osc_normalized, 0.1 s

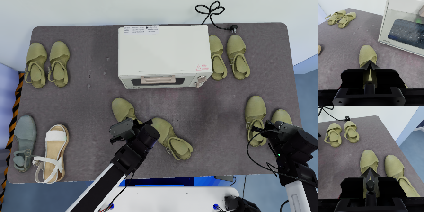R 339 -444 102, 68 -22 -70, -31 -95 -1, 0. L 367 135 103, 67 31 -68, 42 -91 0, 0. Camera 298 14 761, 18 -1 -98, -3 -100 1

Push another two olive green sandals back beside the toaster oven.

[-0.011, -0.002, 0.003, 0.000, 0.002, -0.007, 1.00, -0.012, -0.012, -0.001, 0.000, 0.002, 0.005, 1.00]
